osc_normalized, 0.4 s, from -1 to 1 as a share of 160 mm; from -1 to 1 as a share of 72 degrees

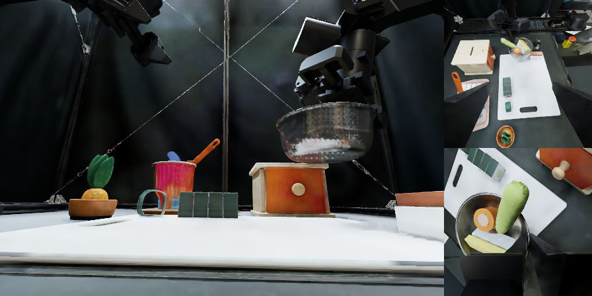R -14 -173 130, -7 32 -95, 60 -74 -29, 3. L -24 120 291, -5 -75 -66, -100 7 -1, 86. Camera -304 -1 30, 97 2 26, 1 -100 2

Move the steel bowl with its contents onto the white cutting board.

[-0.207, 0.486, -0.144, 0.001, 0.000, 0.001, 1.00, 0.000, 0.000, 0.000, 0.000, 0.000, 0.000, -1.00]
